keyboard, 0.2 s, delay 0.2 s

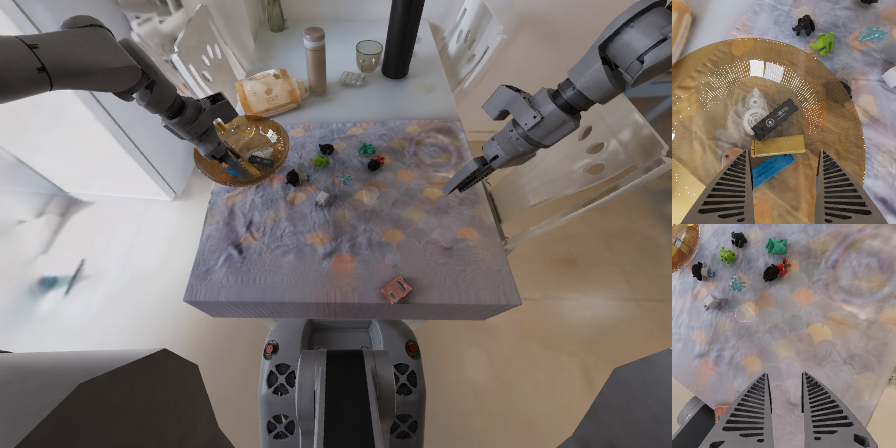R 277 492 386, -35 94 3, 86 31 40, 43. L -261 585 531, 28 94 19, 56 0 -83, 88. Base. Head 0 60. Camera 633, 0 86 51, 100 0 0

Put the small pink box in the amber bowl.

L> a1 r2
